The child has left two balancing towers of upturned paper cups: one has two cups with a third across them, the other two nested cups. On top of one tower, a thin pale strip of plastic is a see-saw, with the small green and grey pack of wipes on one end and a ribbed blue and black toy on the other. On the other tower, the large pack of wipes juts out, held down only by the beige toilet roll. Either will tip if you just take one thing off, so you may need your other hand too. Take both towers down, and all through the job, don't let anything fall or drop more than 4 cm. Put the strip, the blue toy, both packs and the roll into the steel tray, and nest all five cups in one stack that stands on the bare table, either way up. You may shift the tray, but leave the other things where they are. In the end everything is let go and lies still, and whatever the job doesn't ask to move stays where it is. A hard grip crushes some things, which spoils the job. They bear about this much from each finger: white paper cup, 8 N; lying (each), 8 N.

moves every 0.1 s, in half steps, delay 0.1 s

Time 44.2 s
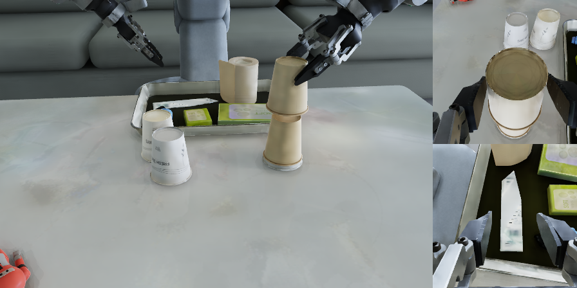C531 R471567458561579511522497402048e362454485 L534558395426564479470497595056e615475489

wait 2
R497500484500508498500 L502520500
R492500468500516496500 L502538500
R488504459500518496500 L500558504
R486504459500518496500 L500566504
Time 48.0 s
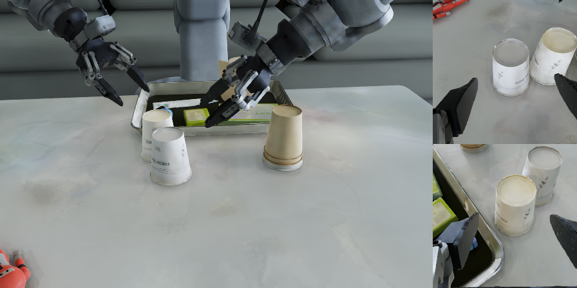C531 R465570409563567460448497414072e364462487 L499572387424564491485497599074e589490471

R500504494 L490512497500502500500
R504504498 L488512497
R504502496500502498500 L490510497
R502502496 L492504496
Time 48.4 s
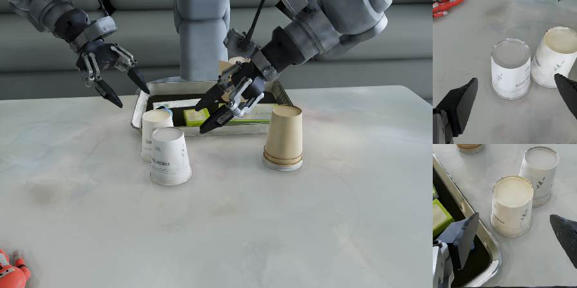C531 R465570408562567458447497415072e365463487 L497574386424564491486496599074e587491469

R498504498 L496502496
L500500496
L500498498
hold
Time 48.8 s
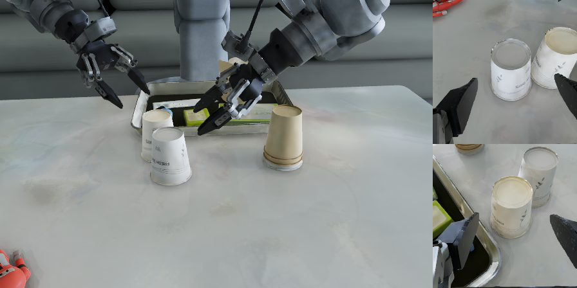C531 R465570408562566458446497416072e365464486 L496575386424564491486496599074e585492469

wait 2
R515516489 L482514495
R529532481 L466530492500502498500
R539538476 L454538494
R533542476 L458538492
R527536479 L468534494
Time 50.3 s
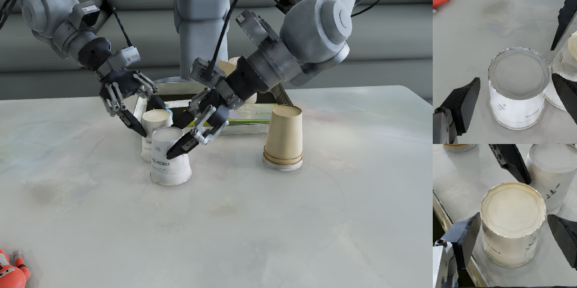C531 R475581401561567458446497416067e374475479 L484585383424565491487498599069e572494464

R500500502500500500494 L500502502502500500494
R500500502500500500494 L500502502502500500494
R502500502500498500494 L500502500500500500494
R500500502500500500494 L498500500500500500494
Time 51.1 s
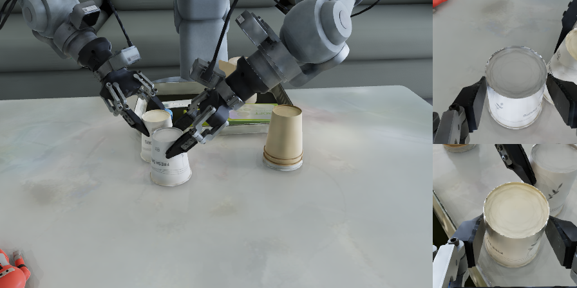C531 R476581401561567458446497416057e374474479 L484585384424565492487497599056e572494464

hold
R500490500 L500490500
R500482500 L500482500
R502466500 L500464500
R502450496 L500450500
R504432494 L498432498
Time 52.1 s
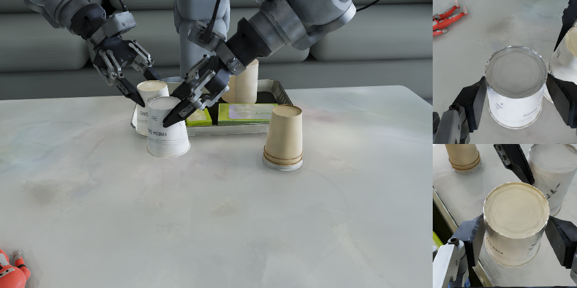C531 R475566400561567457445496416057e369467482 L484571384425565491486497599056e580492465

hold
hold
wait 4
R508486498 L518478503
R514472497 L536458508
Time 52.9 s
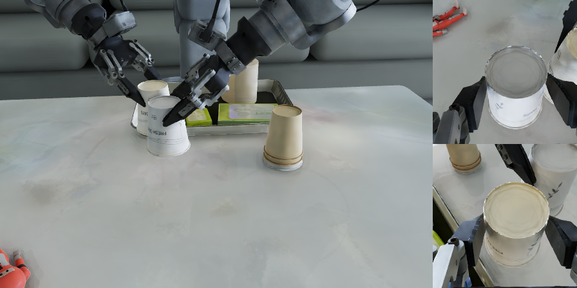C531 R475566401561567457445497416057e369468483 L484570384424565491487497599056e580492465

R516464495 L552448507
R514466493 L553452511
R512474493 L549462512
R512474493 L553468513
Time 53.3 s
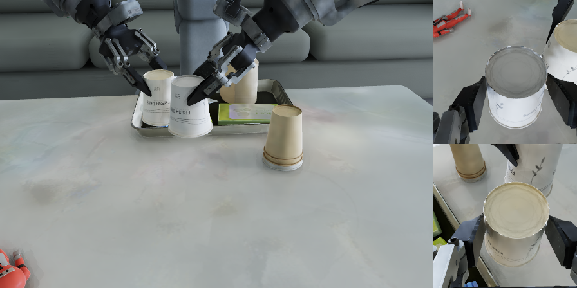C531 R479561401561567458446497416057e368466483 L495561386425565491486497599056e591488469

R512474493 L561470515
R512474495 L561476513
R514474495 L561480513
R514476493 L561482515
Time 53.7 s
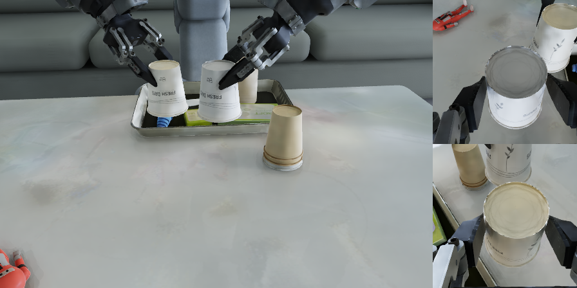C531 R481557401561567458446497416057e368466482 L507556388425565492486497599056e599484474

R514476493 L563486513e527492529
R514476493 L563488513e526494531
R516476495 L563492513
R516476493 L561494511
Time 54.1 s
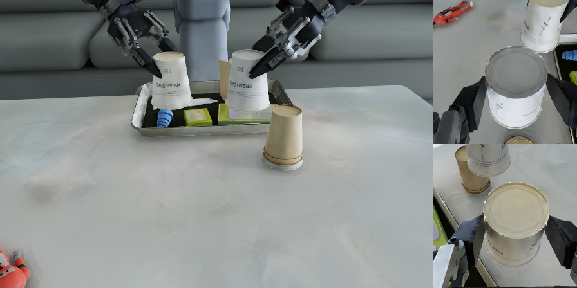C531 R484553400561567458446497416057e368465481 L519553391424565492487497599056e605482479

R512484495 L536496506
R510488495 L528502507
R510492495 L526506507
R510490495 L532508506
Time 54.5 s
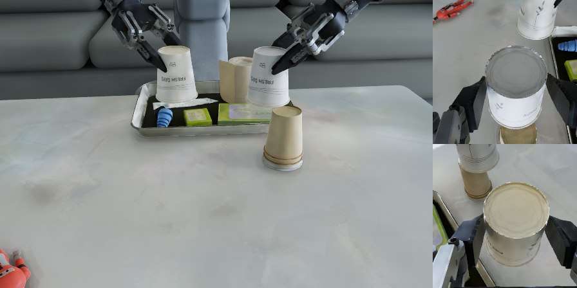C531 R486550400561567458446497416057e368465481 L527553393424565492487497599056e609480482

R508492496 L526506505
R506492496 L520504503
R506492496 L518504503
R504494496 L516504503
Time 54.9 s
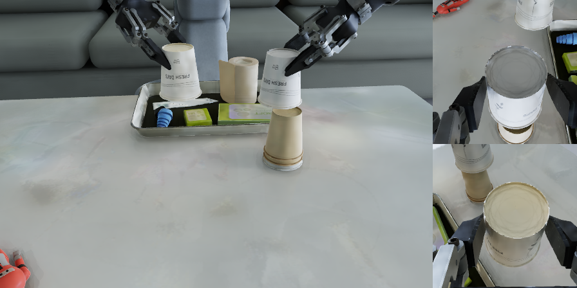C531 R488549400561567458446497416057e369466480 L532553394424565492487497599056e610479484

R504494496 L516504503
R504494496 L514504503
R504494496 L512504501
R502496496e502508504 L506502502
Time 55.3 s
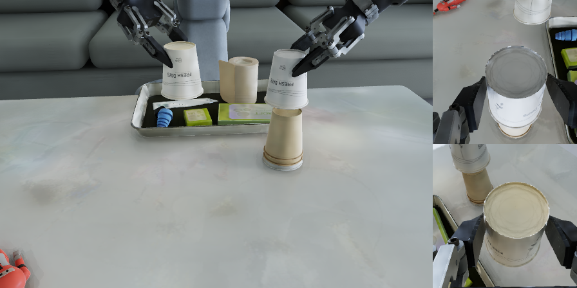C531 R489549400561567458446497416057e369466480 L535554394424565492487497599056e611478484

R500498496
hold
hold
hold
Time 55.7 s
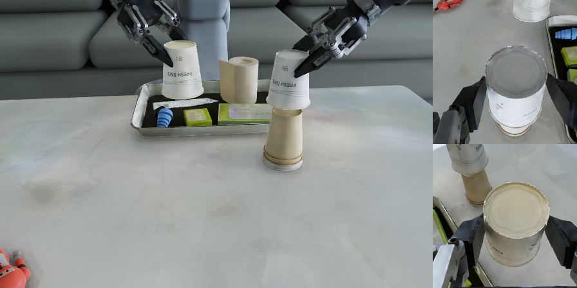C531 R489548399561567457446497416057e369467480 L535554394424565492487497599056e611478485

R516500497 L500518498
R534500496 L500538498
R544498494 L500558500
R540500492 L498568502
R538500490 L500568502
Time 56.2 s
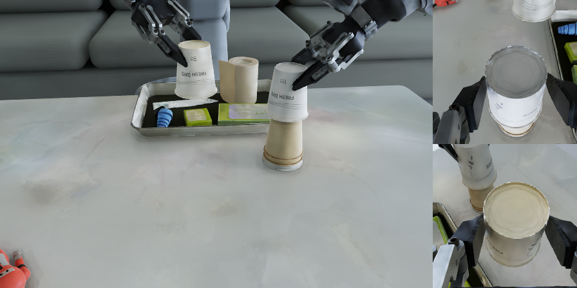C531 R496548399562566458446497416057e372470478 L535561394424564491487498599056e608481483

R538500490 L502566502
R540500492 L504552502
R540502492 L502542502
R540502492 L502528500
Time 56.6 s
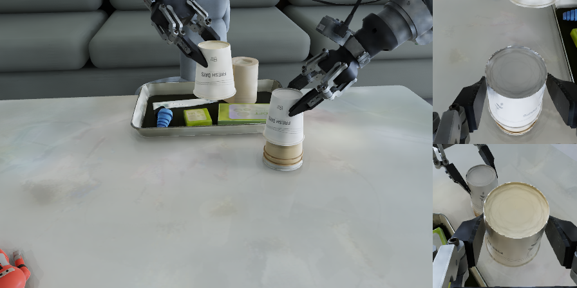C531 R504548398562566458446497416057e377474474 L535572394424564491487497599056e604485482

R538502492 L500520500
R538502492 L500510500500500500519
R538502492 L500504500500500500519
R540502492 L514490501500500500515
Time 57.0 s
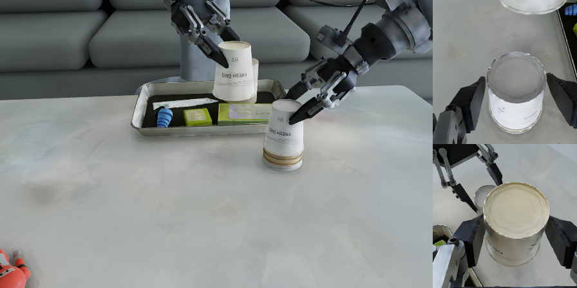C531 R511548396562566458446497416057e382478470 L535575394424564491487497599059e603486481

R540502492 L526476503
R536502492 L540458504
R532502492 L544446504
R522504495 L534456502
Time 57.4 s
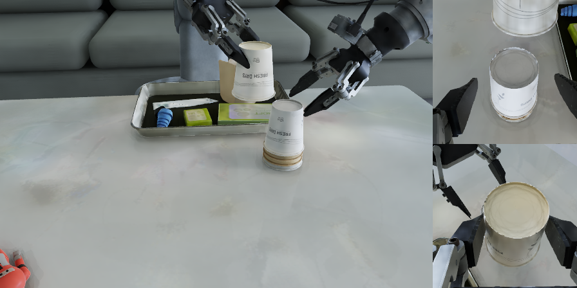C531 R520548395562566458446497416057e388482467 L541570395424564492486497599074e607483483

R522504495 L532454502
R526504495 L534446504
R526502495e519498477 L538448500
R524502495e519494475 L536448500
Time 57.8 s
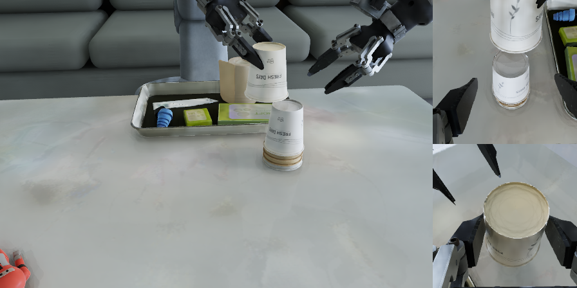C531 R525548394562566458446497416057e392484465 L547562396424564492487497599074e612478486

R524502493 L532446502
R526502495 L534448500
R512502497 L520468497
R506504496 L514476499
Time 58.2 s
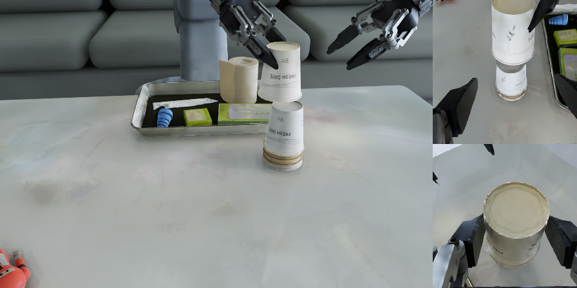C531 R530548394562566458446497416057e396484461 L555552397424564492486497599074e616473489

R508504496e507490484 L512476501
R512502495e509488480 L516474499
R510500495 L514476499
R508500498 L510482499
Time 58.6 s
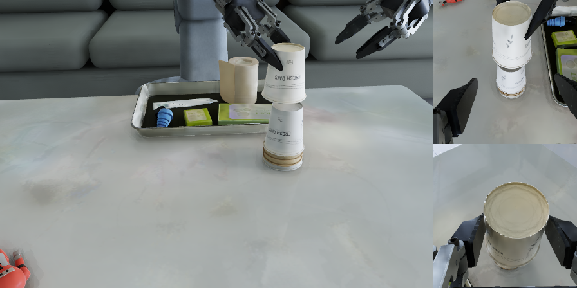C531 R533548394562567458446497416057e398482458 L558547397424564492486497599074e618471490

R506502498 L508484498
R504502496 L508484498e510478495
R504502496e503490486 L508484500e512476495
R504502498e503486484 L510488501
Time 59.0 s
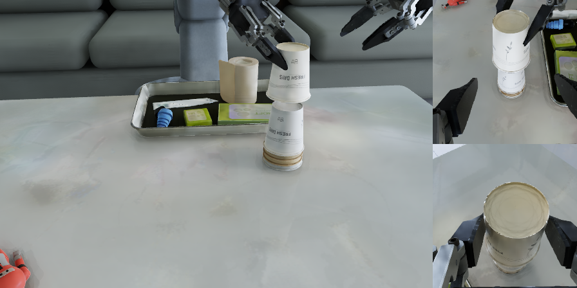C531 R534548393562566458446497416057e399483457 L559544397424564491486497599074e620469490

R502502498 L504492500
L500496498
hold
hold
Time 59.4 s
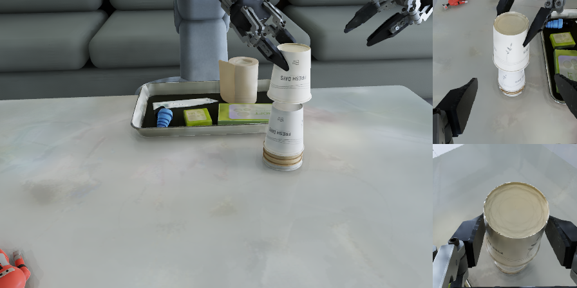C531 R534548393561567458446497416057e399481455 L561543397424565491486497599074e621466490

hold
R500520498
R500538498
R496560502
R496570502
R496570502
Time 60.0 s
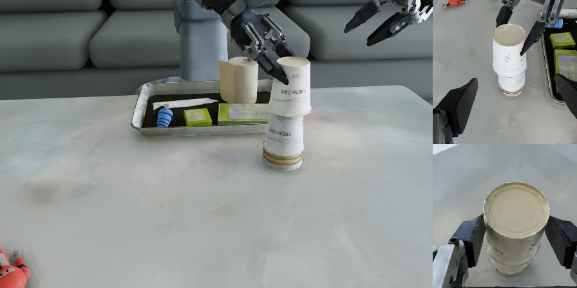C531 R535555393562566457446497416057e401483456 L561543397424565491486497599074e621466490

R496568502
R496554502
R496544502
R498528502
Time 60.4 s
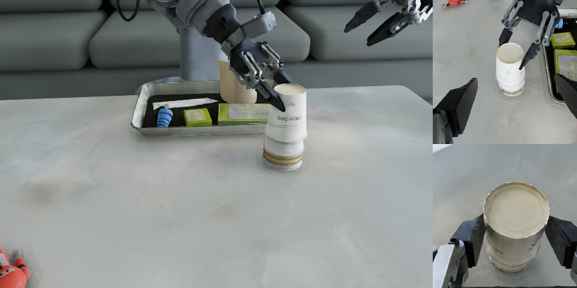C531 R535566393562566457446497416056e404486457 L561543397424565491486497599074e621466490

R498520502
R498510502500498500519
R500504502500498500518
R498502500500500500514e500508508
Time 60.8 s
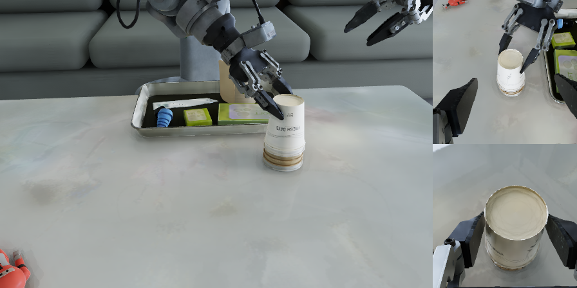C531 R534569393562566458446497416065e405487457 L561543397424565491486497599074e621466490

Re500508508
hold
hold
hold
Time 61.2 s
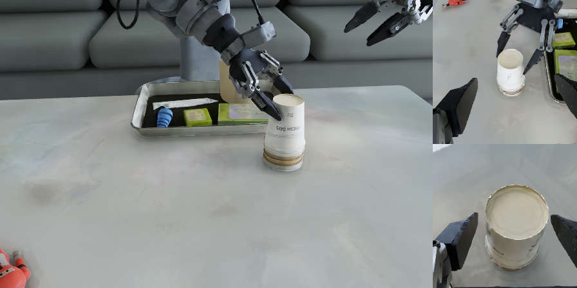C531 R534570393562566458446497416074e405488458 L561543397424565491486497599074e621466490

R488486509
R477472515
R467444524
R465422528
R471406525
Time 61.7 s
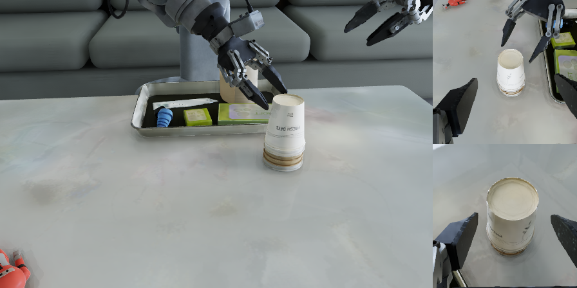C531 R528564396561567458446497416074e398485460 L561543397424565491486497599074e621466490

R479400523
R487398519e459476516
R487396515e463474514
R496432508
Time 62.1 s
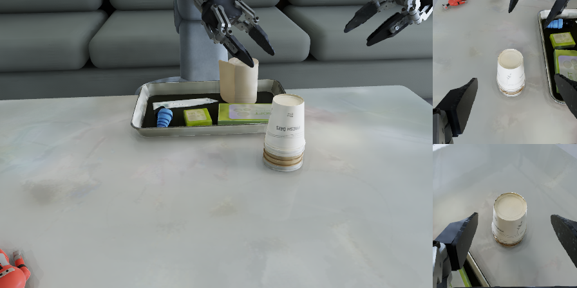C531 R522546400561567458446497416074e389479463 L561543397424565491486497599074e621466490

R502470504
R502496502
hold
hold
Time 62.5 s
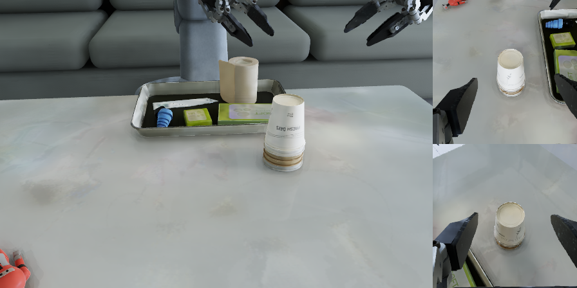C531 R522540400562566458446497416074e386477463 L561543397424565491486497599074e621466490

hold
hold
hold
hold
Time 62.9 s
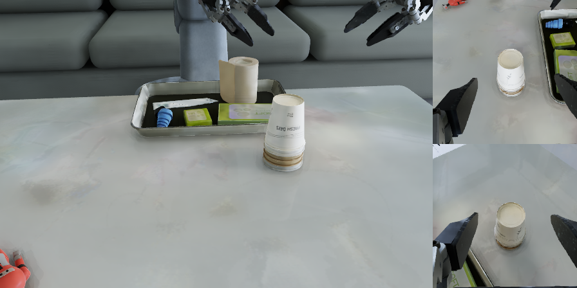C531 R522540401562566458446497416074e386477463 L561543397424565491486497599074e621466490

hold
hold
hold
hold
